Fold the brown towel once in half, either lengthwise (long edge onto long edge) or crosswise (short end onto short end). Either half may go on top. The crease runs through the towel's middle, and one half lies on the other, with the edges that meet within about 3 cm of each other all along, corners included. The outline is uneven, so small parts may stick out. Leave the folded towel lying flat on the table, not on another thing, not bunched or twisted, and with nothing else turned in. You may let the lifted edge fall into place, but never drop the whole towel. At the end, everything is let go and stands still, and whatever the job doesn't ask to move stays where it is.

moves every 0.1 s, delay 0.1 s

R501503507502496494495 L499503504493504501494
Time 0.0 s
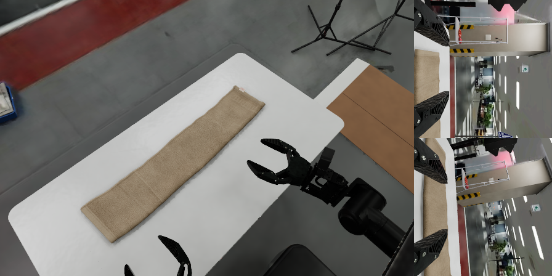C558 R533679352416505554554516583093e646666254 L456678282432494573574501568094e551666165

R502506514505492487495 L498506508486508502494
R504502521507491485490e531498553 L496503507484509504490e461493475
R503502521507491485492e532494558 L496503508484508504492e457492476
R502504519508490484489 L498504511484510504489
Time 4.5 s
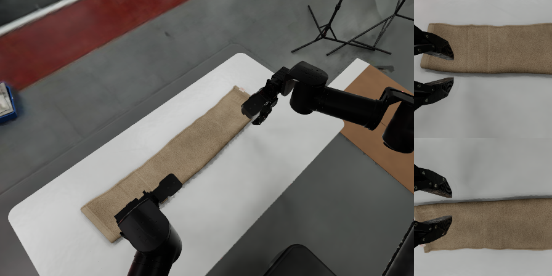C558 R541711402479596521433470568041e625636340 L447711306479596520568530432040e470634213

R498506501 L500508501
R499507501 L501509500
R500506500 L502507499
R501507499 L502507499
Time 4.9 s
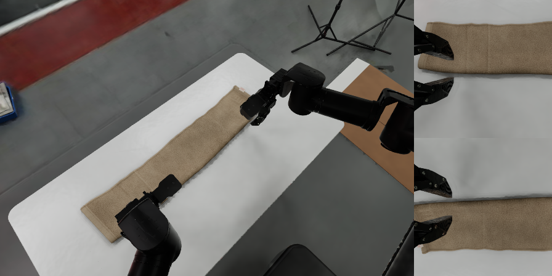C558 R541713403478595521433470568041e624636340 L447714306479596520568530432040e471635213

R501509499 L501508500
R501509499 L502508499
R501508499 L502508499
R501508499 L502508500
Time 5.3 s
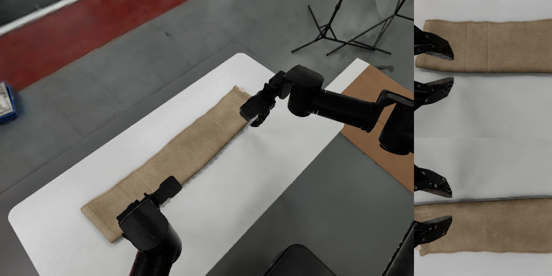C558 R541715403478595521433470568041e623637340 L447716306478595520567530432040e471636213

R501508499 L502507500
R501508499 L502507500
R501509499 L501508500
R501508499 L502508499
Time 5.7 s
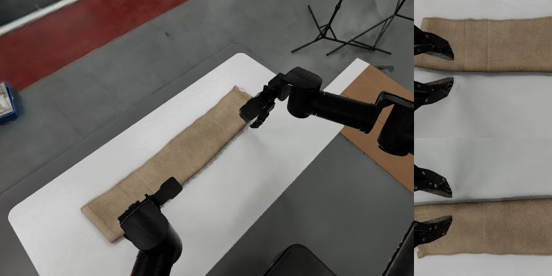C558 R541718403478595521433470568041e622638339 L447719306478595520567530432040e472637213

R501508499 L502508499
R501509499 L502508499
R501508499 L501507499
R501508498 L502508499
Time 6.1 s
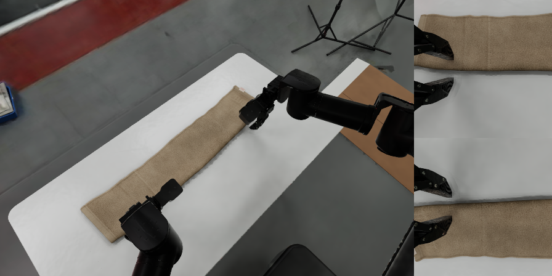C558 R541721403478595521433470568041e622638339 L447721306478595521567530432040e473638214

R501508499 L502509499
R500500500 L500500500500500500500
R500500500 L500500500
hold
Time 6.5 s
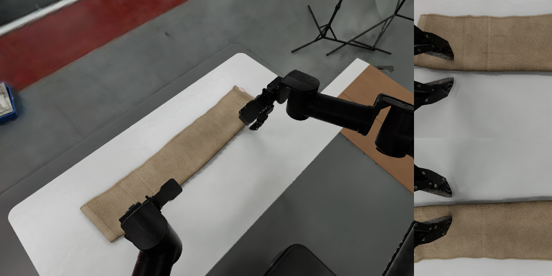C558 R540721403478595521433470568041e621638339 L446721307478595521567530433040e473639214

hold
hold
hold
R500500500501500500460 L501501500500500499460
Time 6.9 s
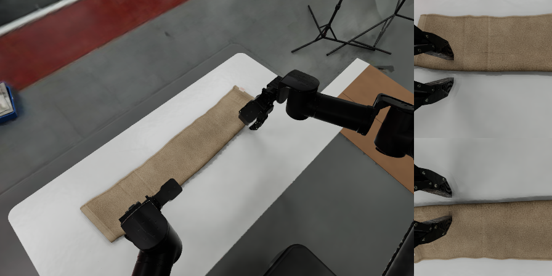C558 R540721403478595521433470568041e621638339 L446721307478595521567530433040e473639214

R500499500501500501460 L501501500500501499460
R501500498500500500468 L501501499500500499469
R502503498500500500485 L503503497499500499484
R502502498500500500489 L502503497499500499489
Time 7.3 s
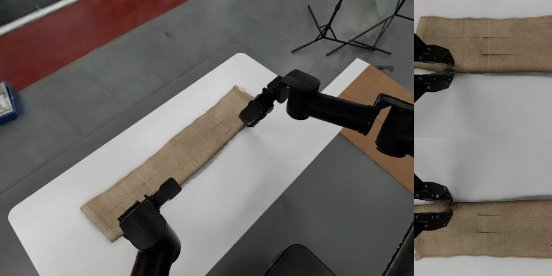C558 R540720404478595522433469567012e622638339 L446721307478595522567531433012e472638214

R501501499500500500489 L502502497499500499489
R507480494501500501489 L506481491501500500489
R513460489 L511461486502500501490
R514446491503500503490 L511447489503501503490
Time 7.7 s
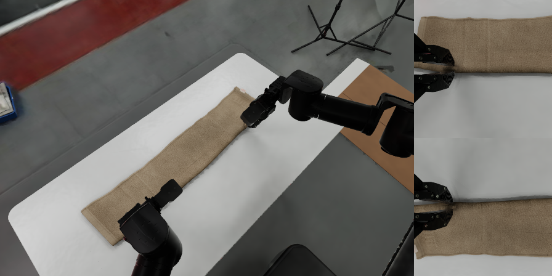C558 R543714400478595521432469567012e628637339 L449715303479596521568530433012e471636211

R514444493504500504490 L509442492504500504490
R513445493504500503490 L507442493504500504490
R512445494504500503490 L506442494504501504490
R508443495504500503490 L503441496505500505490
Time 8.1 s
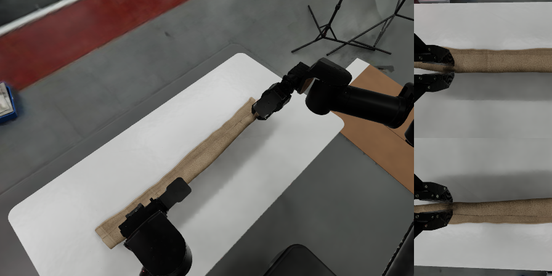C558 R548693395474593525434464566012e640631340 L454694298476594524566534433012e466629205

R507443497504501503490 L503441497505500504490
R503463501504501503490 L500463500503500503490
R500483504503500502490 L496483503502500503490
R500496503 L497496501
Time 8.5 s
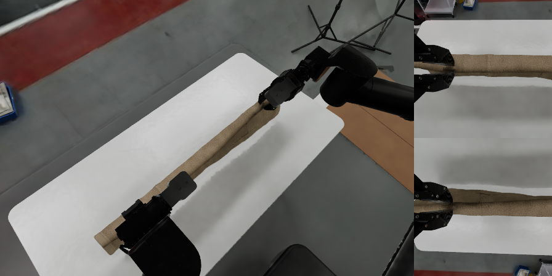C558 R549679394472592528435460565012e645626340 L456680297473593527565538434012e463622204

R500497504 L497495502
R501497504 L497495503
R501496504 L497495503
R500496503 L498497501
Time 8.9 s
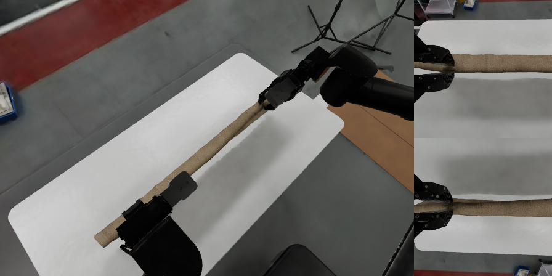C558 R549679394472592528435460565012e645626340 L456680297473592527565538434012e463622204

R500497502 L498498500
R500498502 L498499500
R500499502 L498499500
R501499502
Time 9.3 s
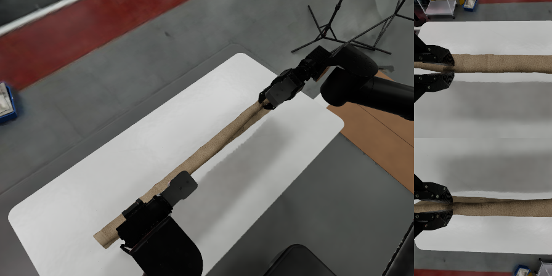C558 R549679394471592528435460565012e645626340 L455679298473592528565539435012e463622204

hold
R493509509 L491510508
R485520517 L483519516
R481527519 L480527516
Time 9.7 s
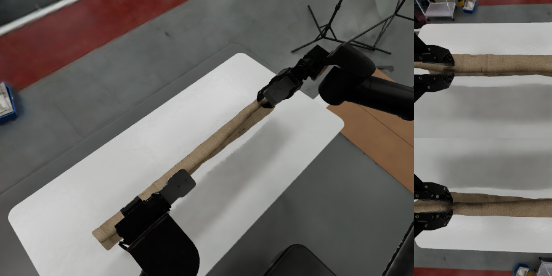C558 R546682398471591529435459564011e642628341 L452682301472592528564540434011e464623206

R487518512 L487519510
R486514514 L485515512
R481514521 L479515519
R477516522 L476516520
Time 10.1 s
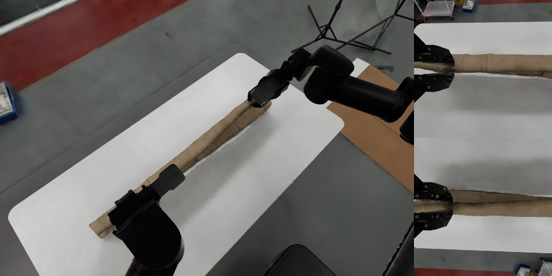C558 R539688405471591528435459564011e631631342 L445689308472592528564540434011e466627210

R477515523 L476516520
R477515524 L476516521
R478513522 L477515520
R478514521 L476514520
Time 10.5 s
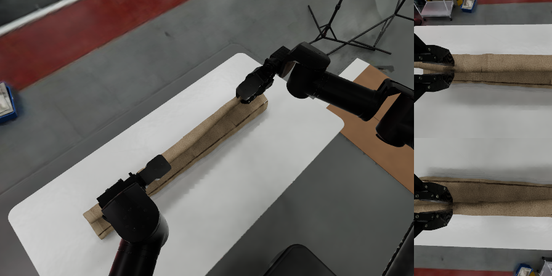C558 R530694414471591528435459564011e616631343 L436695317472592528564539434011e469628218

R477515522 L475515521
R481514519 L479514518
R483514517 L482516515
R486516515 L482519515
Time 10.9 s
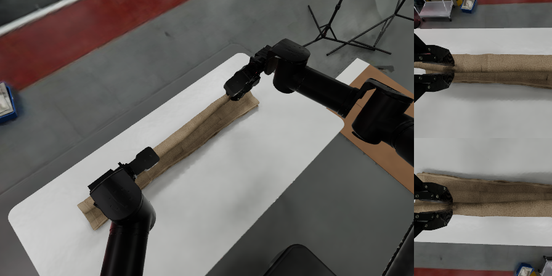C558 R522700422470591528435459564011e599626342 L428700326472592528564540434011e472629227

R491511509 L489513508
R501508500 L500510497
R509512494 L508512491
R517515485 L516515483
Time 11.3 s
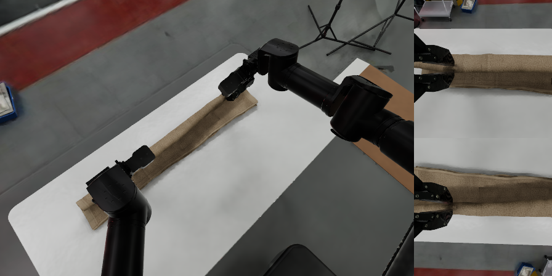C558 R520703424471591529436459565011e590623340 L426705327472592528565540435011e474630229

R524517479 L520513479
R518514484 L514509485
R514513487 L511510487
R513512488 L510510487
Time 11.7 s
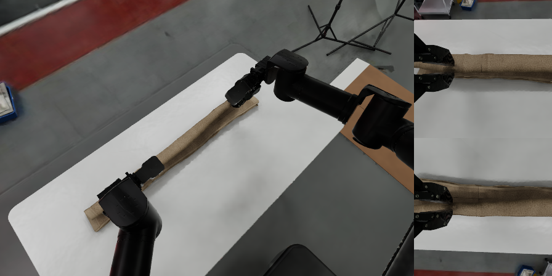C558 R526707418471591529435459564011e606632341 L432708321472592528565540435011e473634223

R514514488 L511512488
R512512491 L508509491
R509510493 L506509493
R507509494 L504508494
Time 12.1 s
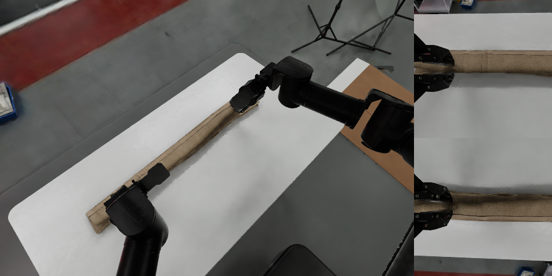C558 R529710415471591529435459564011e612635340 L436711318472592528565539435011e473636219

R506509495 L504508494
R506509496 L504508494
R506509496 L504508494
R506509495 L504508494
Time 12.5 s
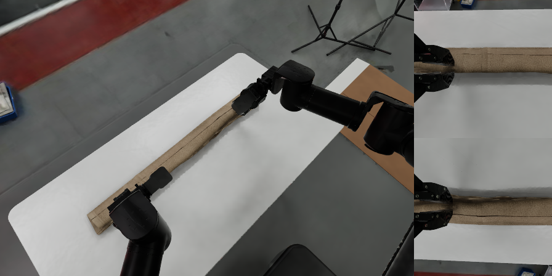C558 R531713413471591529435459564011e614637340 L437714316472592528565539435011e473637218

R505507497 L502506496
R504505498 L501504497
R503504499 L500502498
R503504499 L500502498
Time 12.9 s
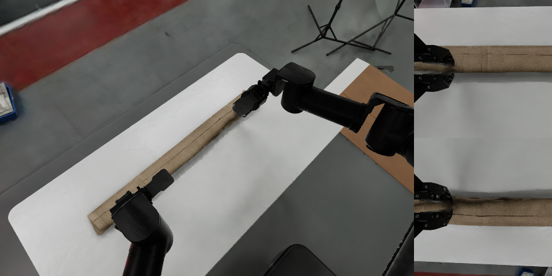C558 R531714412471591529435459564011e615637339 L438715316472592528565539435011e473638217

R503503499 L500502498
R503503499 L500502498
R503503499
R503503499
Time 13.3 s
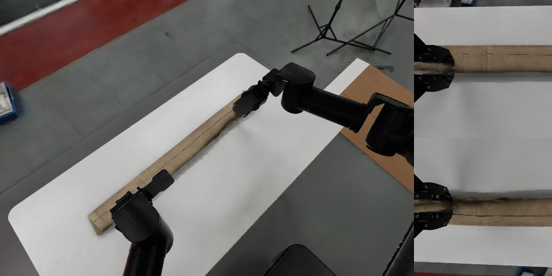C558 R531714412471591528435459564011e615638339 L438715315472592528565539435011e473638217

R502502500
hold
hold
R502500500500500499528 L500499499500500500527
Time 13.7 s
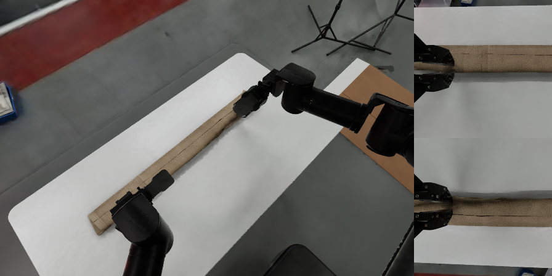C558 R531714412471591528435459564011e616638339 L438715315473592528565539435011e473638217

R503500499500500499528 L501499498500500500527
R503497498500500500528 L503497498500500499527
R498495493499499501515 L509495502500501499514
R501480487500499502524 L514480497501501500523
